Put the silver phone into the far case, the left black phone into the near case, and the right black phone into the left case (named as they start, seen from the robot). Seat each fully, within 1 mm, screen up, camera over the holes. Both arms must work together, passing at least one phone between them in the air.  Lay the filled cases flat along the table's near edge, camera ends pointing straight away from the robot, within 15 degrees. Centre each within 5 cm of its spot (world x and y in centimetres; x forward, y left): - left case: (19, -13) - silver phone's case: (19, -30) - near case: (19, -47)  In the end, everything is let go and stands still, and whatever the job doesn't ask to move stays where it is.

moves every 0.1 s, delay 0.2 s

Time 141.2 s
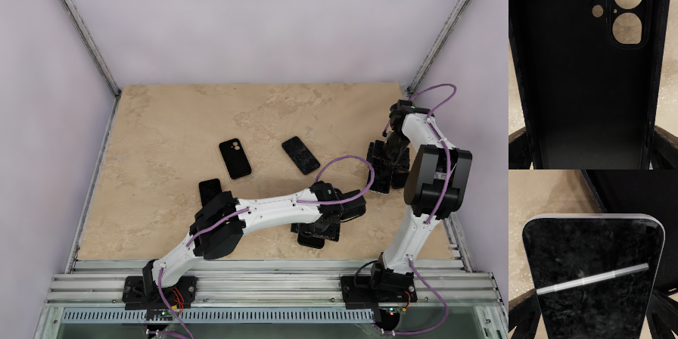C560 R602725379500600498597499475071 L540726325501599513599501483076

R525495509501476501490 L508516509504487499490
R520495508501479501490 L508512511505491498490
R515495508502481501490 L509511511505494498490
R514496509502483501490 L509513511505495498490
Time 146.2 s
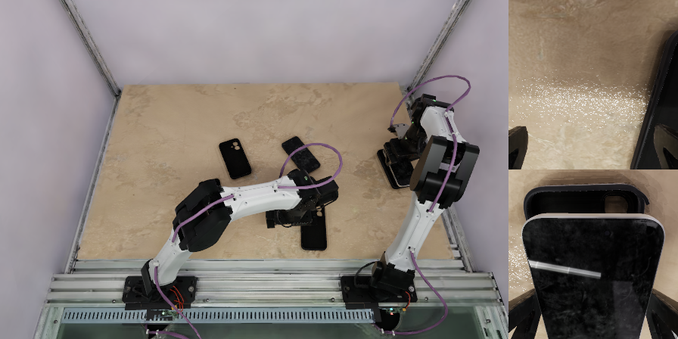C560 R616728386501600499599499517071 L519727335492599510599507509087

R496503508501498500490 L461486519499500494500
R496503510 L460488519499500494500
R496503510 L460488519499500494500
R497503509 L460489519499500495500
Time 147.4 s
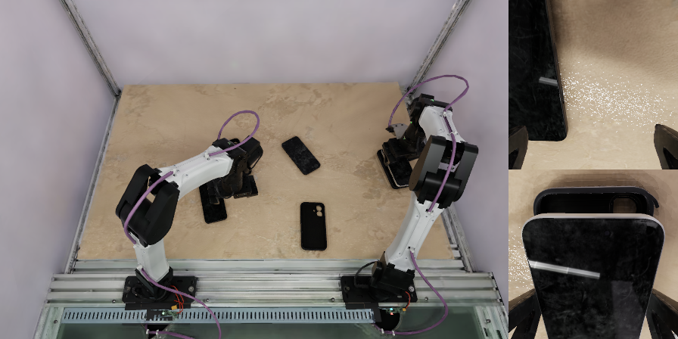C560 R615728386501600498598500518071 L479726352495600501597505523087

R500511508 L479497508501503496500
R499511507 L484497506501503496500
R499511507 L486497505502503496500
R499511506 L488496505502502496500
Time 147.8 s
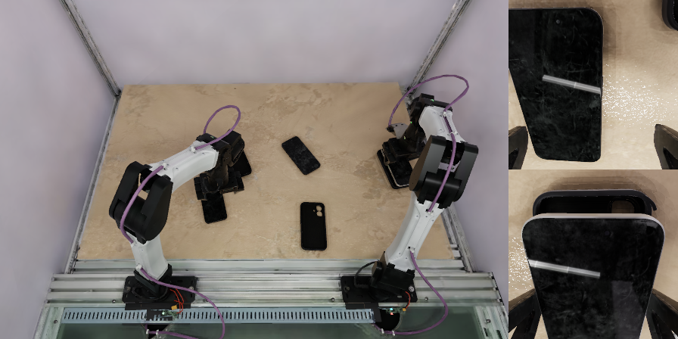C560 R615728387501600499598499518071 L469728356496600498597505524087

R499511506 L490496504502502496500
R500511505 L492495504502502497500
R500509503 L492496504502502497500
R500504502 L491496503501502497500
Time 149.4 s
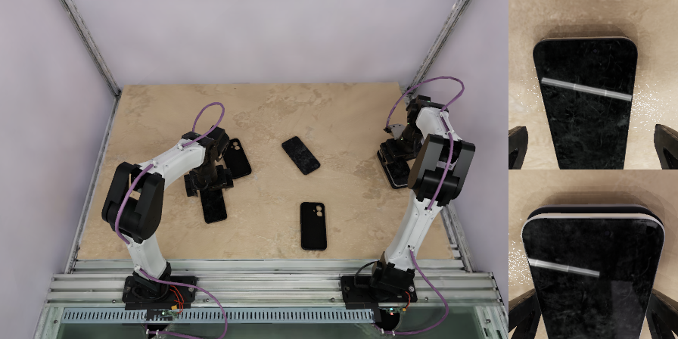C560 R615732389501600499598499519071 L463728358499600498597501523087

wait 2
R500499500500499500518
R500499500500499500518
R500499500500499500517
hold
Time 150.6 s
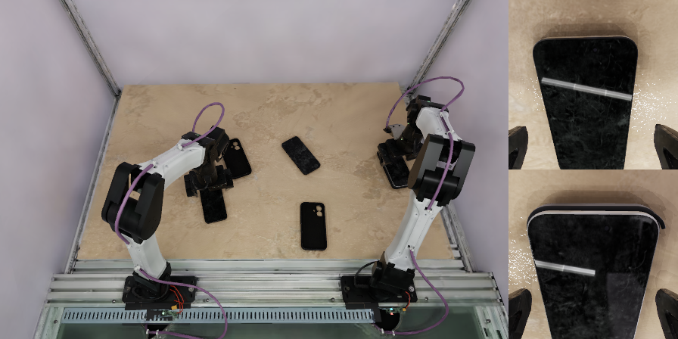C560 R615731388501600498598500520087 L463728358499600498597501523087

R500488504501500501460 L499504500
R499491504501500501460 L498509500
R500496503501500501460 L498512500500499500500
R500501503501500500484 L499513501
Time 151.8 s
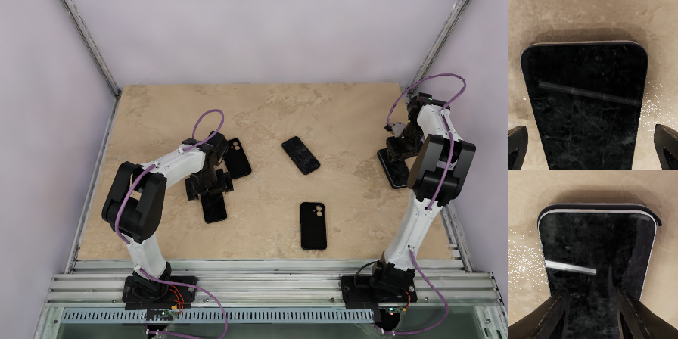C560 R614729389500600499598500520033 L463733358500600500597500523087

R500517501 L498512499
R500519501 L498512499
R500521500 L498513498497499501500
R500523500 L498513498497499501500
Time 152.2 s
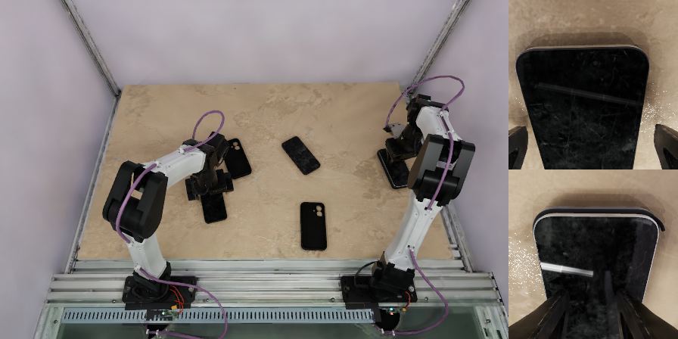C560 R614731389500600500598500520033 L463734359501600501597499523087

R500522500 L498512498497499501500
R500521500 L498511499497499501500
R500521500 L498510499497499501500
R500521500 L498510498497499501500
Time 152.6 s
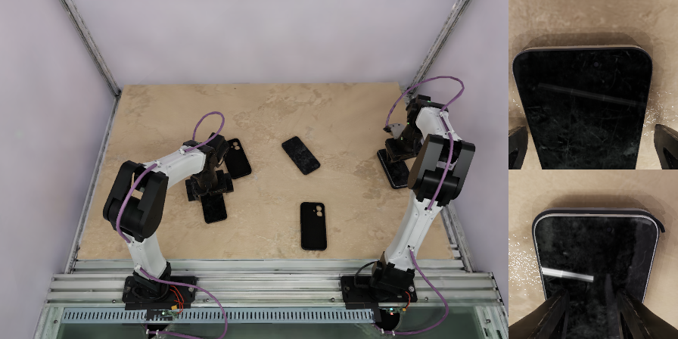C560 R614731389500600500598500520033 L463735359501600501597499523087

R500519499 L499508498
R500519499 L499506499
R500519499 L499506499
R500518499 L499506498
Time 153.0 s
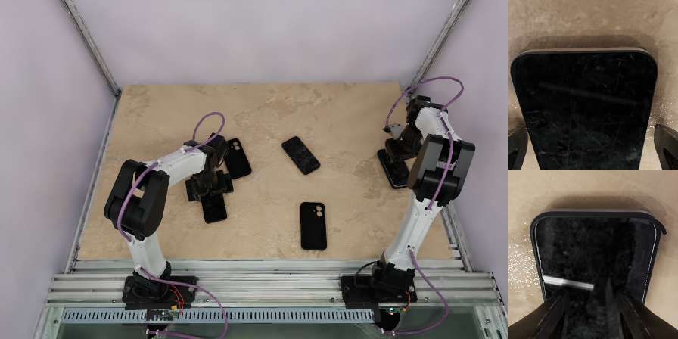C560 R615732389501600501598499520033 L463736359500600500597500523087

R500518499 L499506499
R500518499 L499506499
R500518499 L499506499
R500518499 L499506499
R500518499 L499506498
R500518499 L499506498
R500518499 L499506498
R500518499 L499506499
R500518499 L499502498
R500517499 L499498498
R500518499 L499498499
R500518499 L499498499
R500518499 L500498500
R500518499 L500498500
R500518499 L500498500499500501460
R500518499 L500498500499500501460
R500517499 L500498500499500501460
R500518499 L500498500499500501460
R500518499 L499498500499500501460
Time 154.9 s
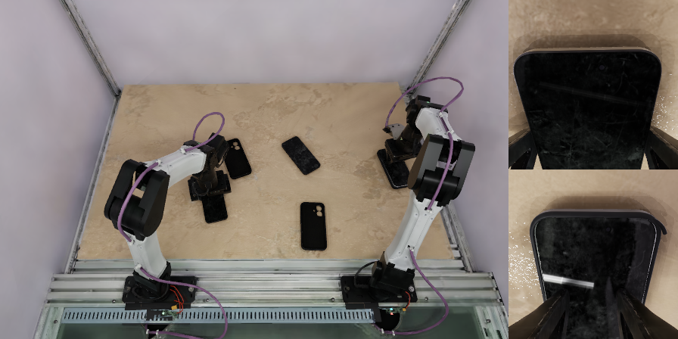C560 R615732389501600501598499520033 L463736358500600500597500523071

R500518499 L500498500500500501460
R500518499 L500487500
R500517499 L500476501
R500505499 L508468500
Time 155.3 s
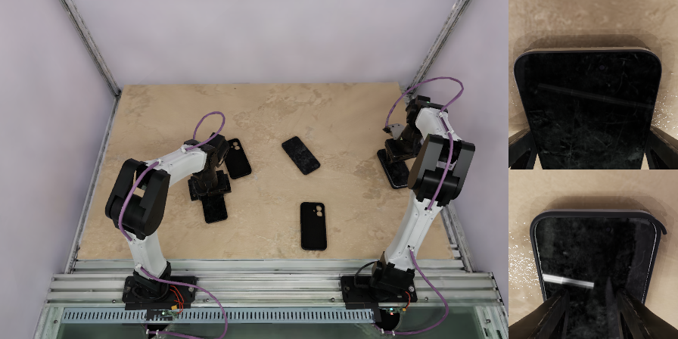C560 R615732389501600501598499520033 L462736358500600498597501523071

R500492499 L515464498502502499490
R500488497 L528468492503503499490
R501484496 L538471486503504499490
R501483497 L535476487503503499490
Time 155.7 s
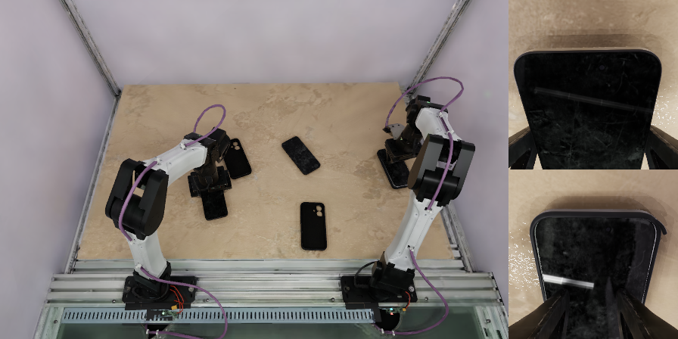C560 R615732389501600501598499520033 L464730358499600496597502523071

R503484494 L537480488503502498490
R504484492 L537485489503500498490
R505484488 L541489488503500498490
R505485485 L547493486502501499490
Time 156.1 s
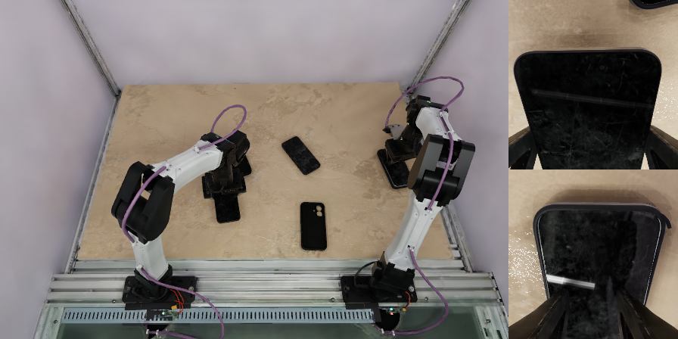C560 R614731388500600499598500521033 L476725354499600497598502518071

R505485483 L548497485501502499490
R508485485 L546498485
R509486486502502499500 L545497485501501499490
R510487487503502499500 L546495485
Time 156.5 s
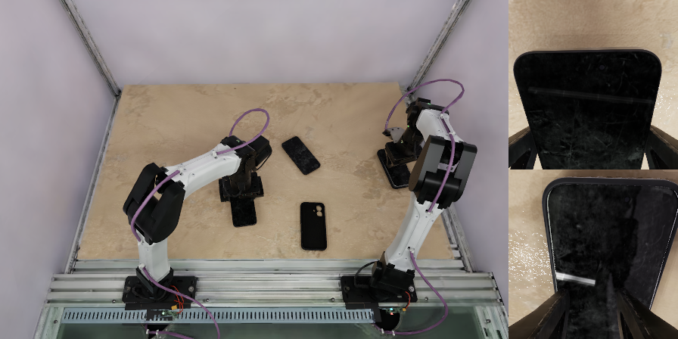C560 R613731384499600497598501522033 L489724350499600498599502513071

R509487488503502499500 L547495485501501499490
R509489489503501499500 L546496485501501499490
R509490491503501499500 L545497484501501499490
R508493492503501499500 L544497484501501499490
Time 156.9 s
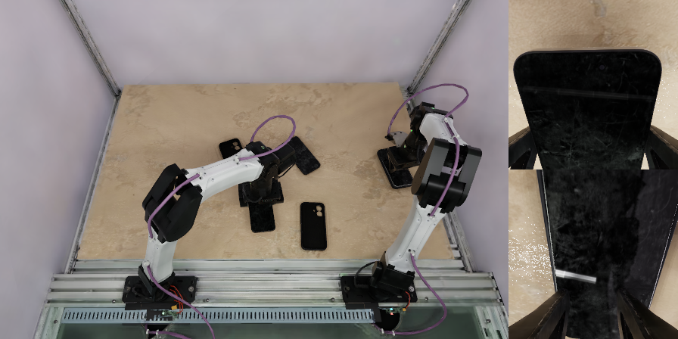C560 R615730379499600497598501521033 L505724345499600498600501510071

R507494494503501499500 L545496483500502499490
R506494497503501499500 L545496483
R506493499503502499500 L544496482500502499490
R506495499502502499500 L543496481500502499490
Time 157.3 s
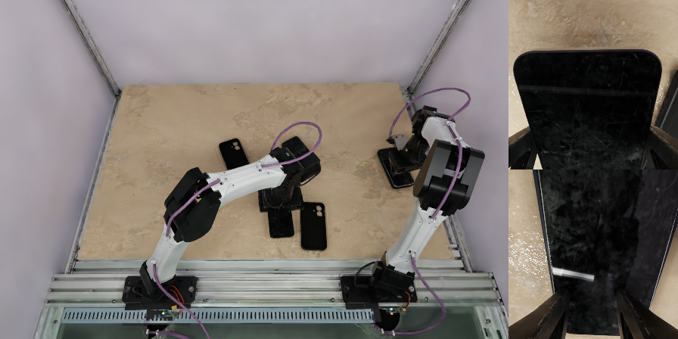C560 R615731378499600497598501522033 L519724341499600499600501506071

R506496498 L542496481500502500490
R506497497 L540496482500502500490
R506497497 L528497486
R506501497 L520499488
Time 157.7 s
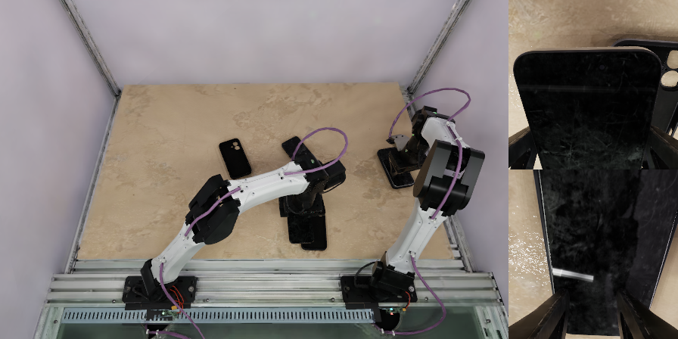C560 R615731378499600498598501522033 L534724337500600499600500503071

R506504497 L516499490499500501490
R506505497 L518498492
R506507497 L517499492500501500490
R506507497 L511499492
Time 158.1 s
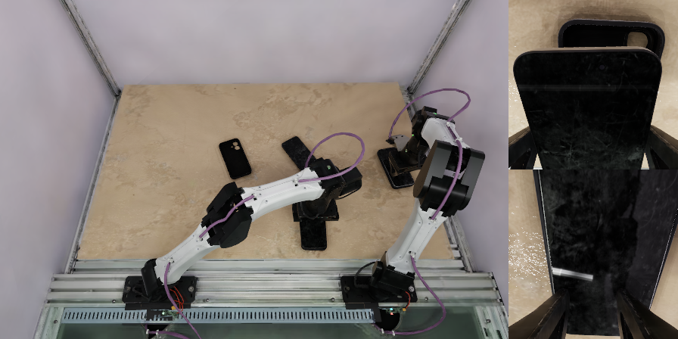C560 R615732378500600498598501522033 L541725335500600499600500502071

R506509497 L507500492
R506511497 L504501494
R506513497 L502502498
R505513497 L504503501
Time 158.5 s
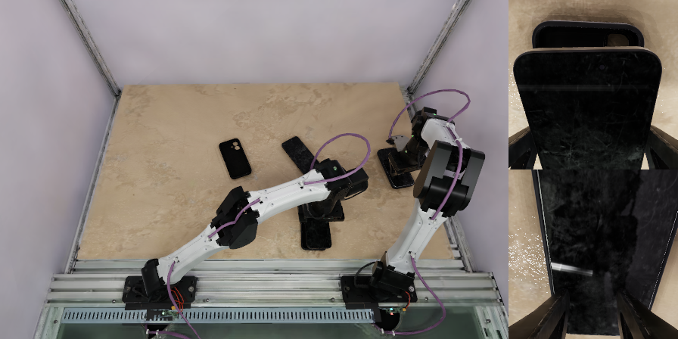C560 R615733378500600499598500522032 L543727335498600498600502501071

R505515497 L504505502
R505515497 L505504500
R505514497 L505502500501502498490
R505514497 L506501500501502497490
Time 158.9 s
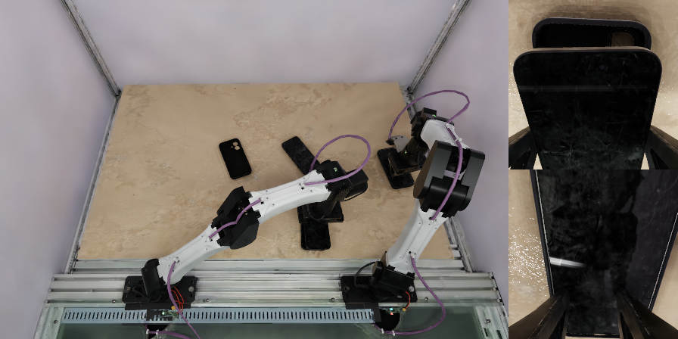C560 R615733378500600500598500522032 L542728334497600498600503501071

R505515497 L506501500501502497490
R505515497 L505501500
R505514497 L504501499
R505514497 L504499499
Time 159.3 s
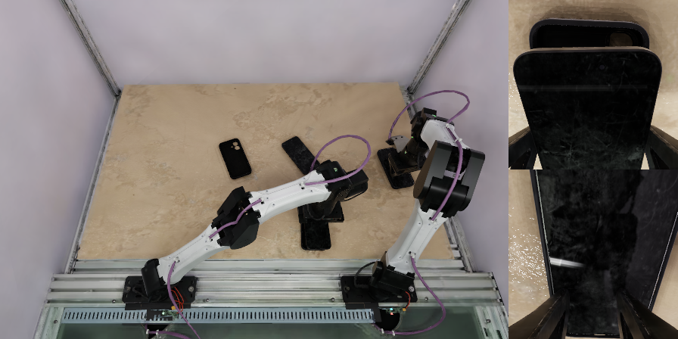C560 R615733378500600500598500522032 L543728335498600498600502501071

R505514497 L504495499
R505514497 L504492499
R505514497 L502492499
R505514497 L501492499
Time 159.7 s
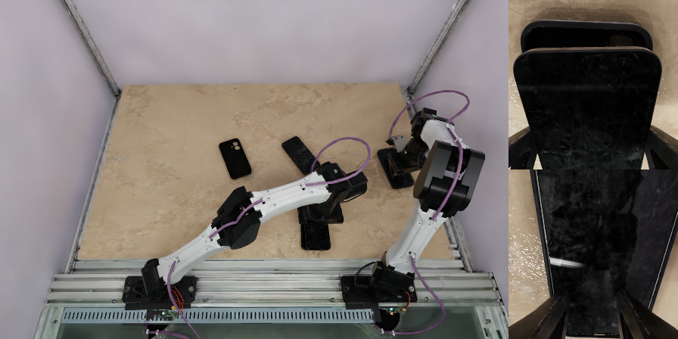C560 R615733378500600500598500522032 L543730335498600498600502501071

R505514497 L500492500
R505514497 L501491500
R505514497 L501491500
R505514497 L501492499
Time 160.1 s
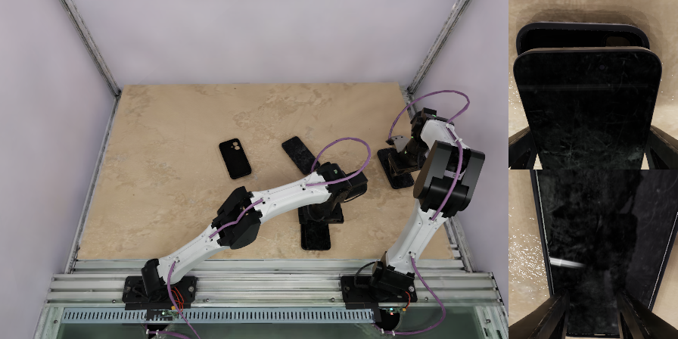C560 R615733378500600500598500522032 L543730335498600498600502500071

R505514497 L500494500
R505514497 L500496500
R505514497
R505514497 L499502499
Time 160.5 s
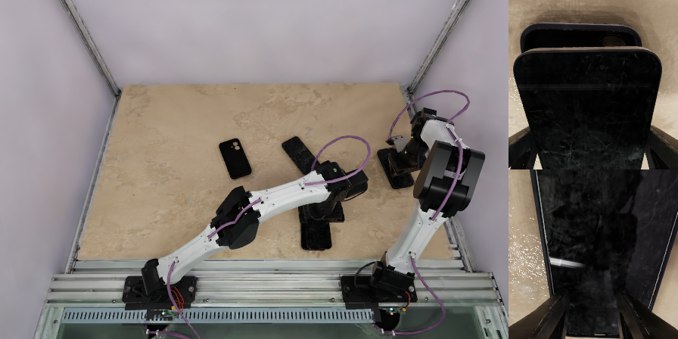C560 R615733378500600500598500522032 L544728335500600499600500500071

R505514497 L499502499
R505514497 L499502500
R505501497 L499502499
R505489497 L499502500
R505485499 L500502499
R505482501 L500502500
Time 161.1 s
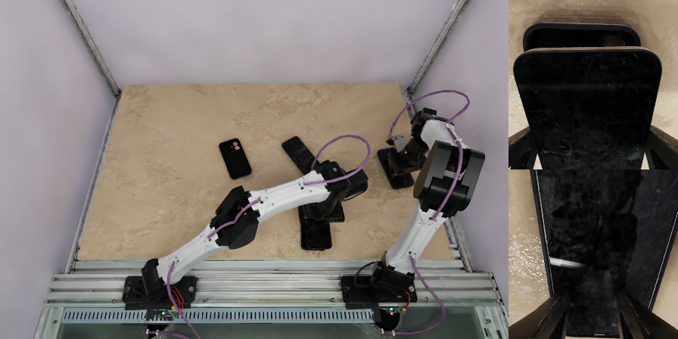C560 R615733378500600500598500522032 L544728335500600499600500500071

R505483507
R504486510
R502490512499502500540
R501495512498503501540
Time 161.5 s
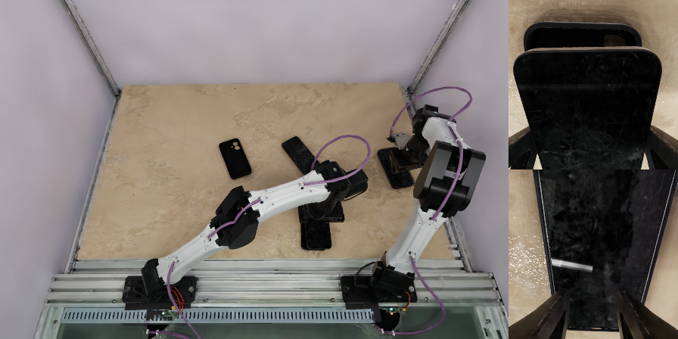C560 R616729380501600501598499522032 L543728335500600499600500500071

R500497511497503501540
R499497512498503501517
R498496509498503501510
R498495504498503500500
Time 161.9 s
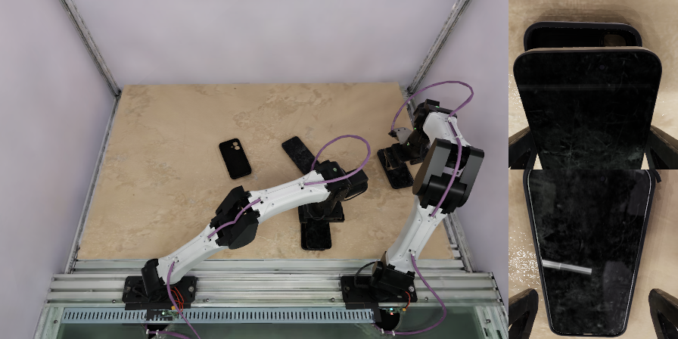C560 R617729384501600501598499522087 L543728335500600499600500500071

R499495500498504500500 L499502502500501501490
R500495499498504500500 L497503504500503501490
R500501500499503500500 L496505505500504501490
R499506500499503500500 L494508505500505501490
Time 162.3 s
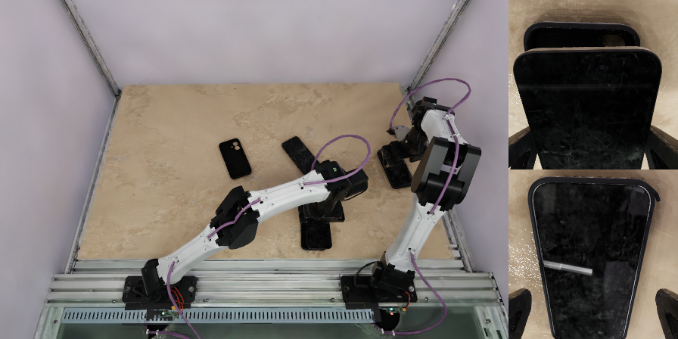C560 R616729385500600501598499522088 L544727335500600499600500500071

R499506501 L494508505501504501490
R499509500 L494509505
R499512499 L497505506
R500511498 L499500507
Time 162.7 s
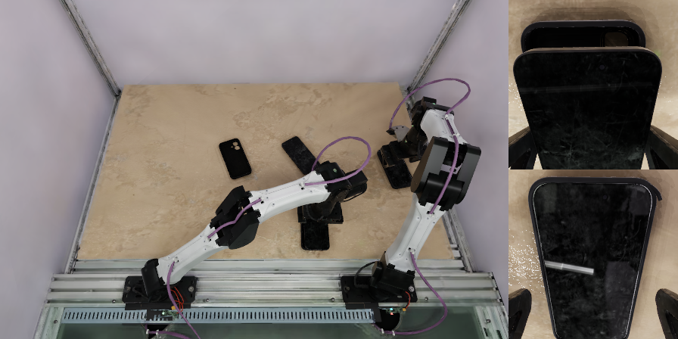C560 R616729385500600500598500521088 L542729334498600498600502496071

R500513498 L500498508
R500513498 L500497508502500498490
R500512498 L499496507
R500513498 L499497507
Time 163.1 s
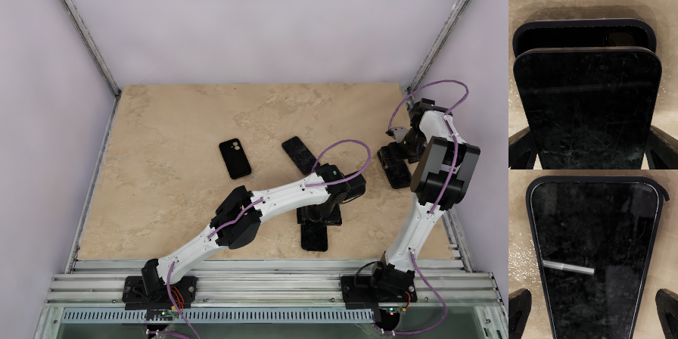C560 R616731385500600500598500520088 L542732334498600498600502495071

R500514499 L499498507
R500512499 L499498507
R500510498 L499498507
R500507498 L498498507
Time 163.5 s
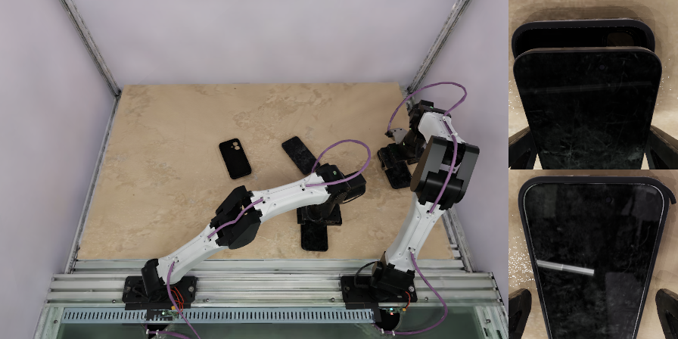C560 R616733385500600500598500520088 L543732334498600498600502495071

R500506498 L498498507
R500506498 L498498506
R500506498 L499495505
R500504498 L499494504
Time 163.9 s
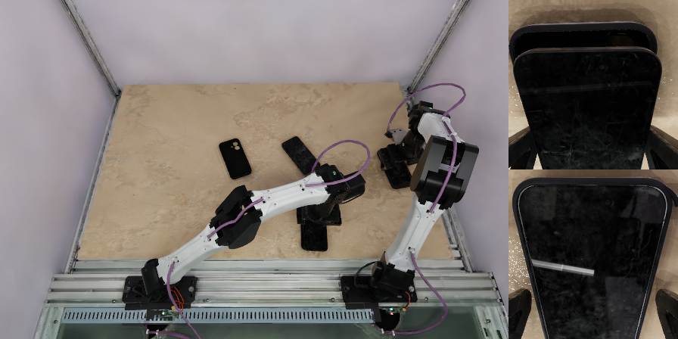C560 R616734385500600500598500520088 L542733335498600498600502495071

R500502499 L499495503
L500497501
hold
hold
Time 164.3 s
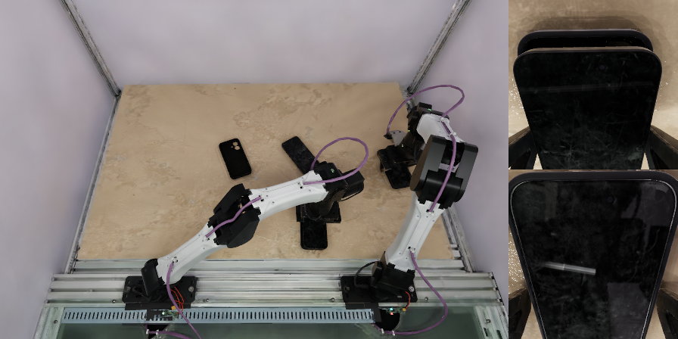C560 R616735385500600499598500519088 L542731336499600499600500495071

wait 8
L499501501
L498501503
L498501503
L498501503
L498501503
L498501503
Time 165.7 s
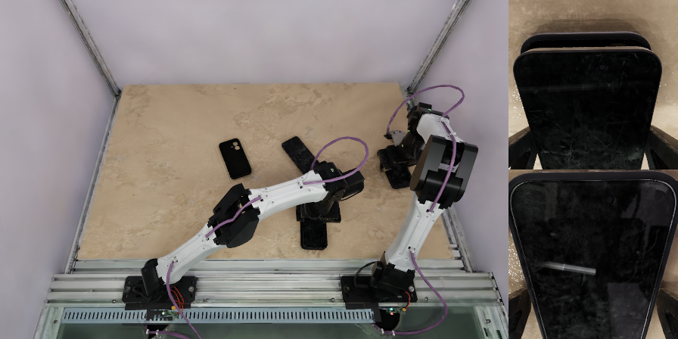C560 R616735385500600499598500519088 L542731336499600500600501495071

L498501503
L498501503
L499501503
L499501502
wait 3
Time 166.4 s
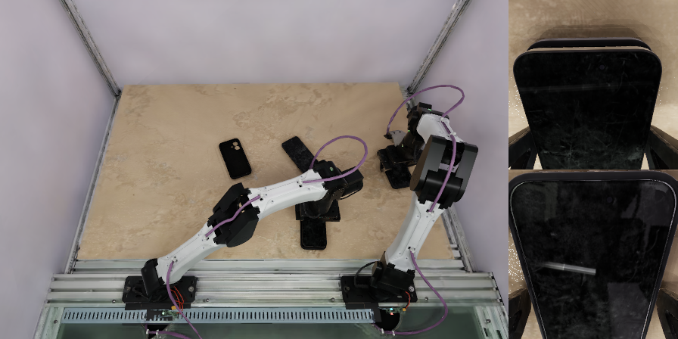C560 R616735385500600499598500519088 L542731337499600500600501495071

hold
R500500500500500500460 L500503499
R500500500500500500460 L500504499
R500500500500500500460 L500504499
R500500500500500500460 L500504499
